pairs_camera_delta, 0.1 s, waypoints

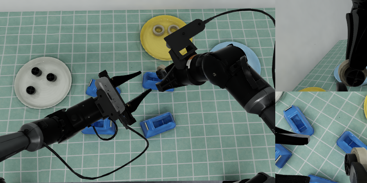R 77 -50 697, -40 -6 92, 80 -51 31, 11. L 9 -20 690, 82 -50 27, 51 86 4, 43. Camera 858, 3 -35 -93

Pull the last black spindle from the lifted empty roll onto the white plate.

R: position x=-2 y=-3 z=-2 rotation rx=+0.6 ry=-0.5 rz=+0.2 grip=-11 | L: position x=+1 y=+4 z=+11 rotation rx=-1.0 ry=-1.3 rz=+0.8 grip=-1
